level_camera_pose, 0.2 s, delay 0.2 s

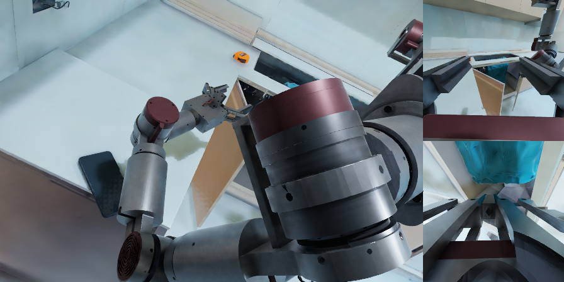R 771 754 852, 54 60 59, 40 -80 44, 0. L 258 465 704, 67 2 75, 75 -2 -67, 81. Camera 621, 25 66 71, 94 -35 0
R693689463554560559540420544000 L565616426567502575575498433081

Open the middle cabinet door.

R695687457553561559540420545000 L565616426567502575575498433083
